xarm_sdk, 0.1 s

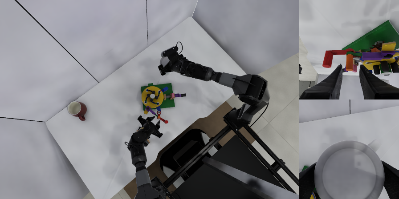R 463 -168 182, 54 -7 -84, -17 -99 -2, 93. L 269 76 139, 11 -63 -77, 98 19 -1, 28. Camera 240 140 1022, 15 -12 -98, -63 -78 0
right.set_servo_cartesian([462.6, -168.4, 181.8, -178.6, -33.2, -10.4])
right.set_gripper_position(796)
left.set_servo_cartesian([268.6, 76.1, 139.3, -179.5, 39.6, 101.1])
left.set_gripper_position(236)

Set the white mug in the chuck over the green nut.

right.set_servo_cartesian([442.7, -95.4, 220.0, -176.6, -35.1, -2.8])
right.set_gripper_position(695)
left.set_servo_cartesian([268.3, 76.2, 139.1, -179.4, 39.7, 101.0])
left.set_gripper_position(240)
